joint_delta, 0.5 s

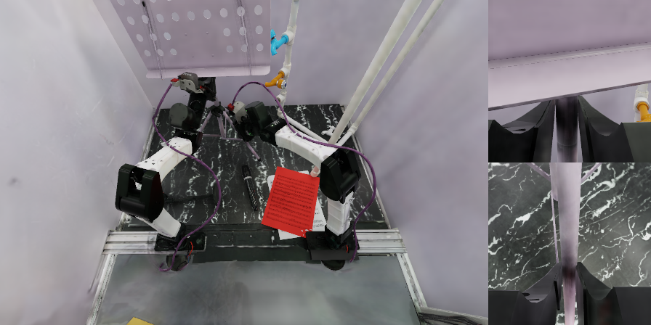R joints 39 114 96 -18 -7 -10, 425 59 178, 55 61 -58, 78 -63 8, 13. L joints -17 94 67 59 3 -2, 486 154 432, 80 -28 53, -35 -94 2, 19. Camera -121 27 853, 51 2 -86, 0 -100 -2

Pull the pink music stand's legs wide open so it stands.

R496510489481498485487 L498497497542503501481
